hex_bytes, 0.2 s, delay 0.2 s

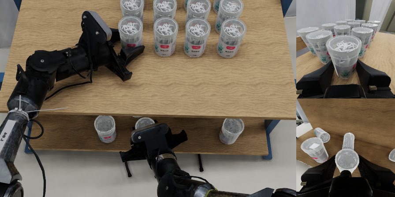R -6 870 358, -28 50 82, 95 0 33, 51. L -37 681 491, 76 33 56, 59 1 -81, 47. Camera 989, 0 89 46, 100 0 0

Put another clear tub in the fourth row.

82B7FA79480A7FB801E5A80180978D800800800646
